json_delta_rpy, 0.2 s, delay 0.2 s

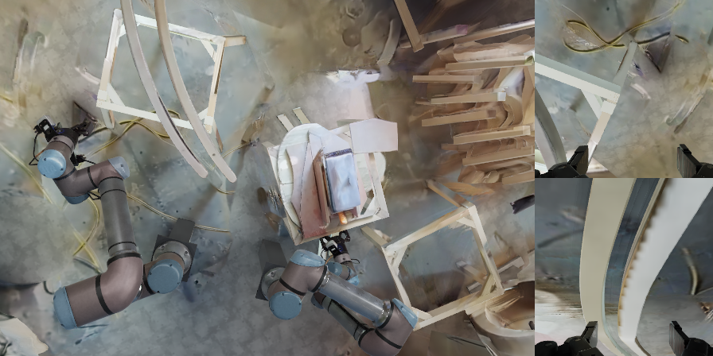R 219 -475 125, 63 37 -68, -50 87 0, 75. L 441 676 644, 38 17 -91, -42 91 0, 88. Camera 612 158 2325, -11 -12 -99, 27 -96 8

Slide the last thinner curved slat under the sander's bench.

{"right": {"position": {"x": -36.4, "y": -21.6, "z": 22.3}, "rotation": {"roll": -1.0, "pitch": 1.5, "yaw": -0.3}, "grip": 1.00}}
